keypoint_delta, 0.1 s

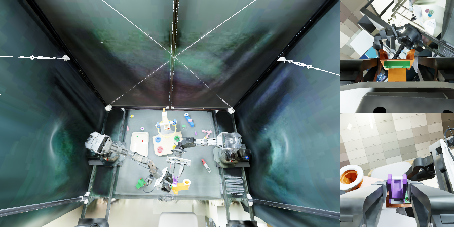R 54 926 34, -23 -21 -95, -96 23 18, 23. L 44 971 -29, 66 35 -66, 32 67 67, 47. Camera 1240, 2 90 44, 100 -2 0

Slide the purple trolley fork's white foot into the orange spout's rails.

R500496497477501504522490496 L502502504489473475518531534
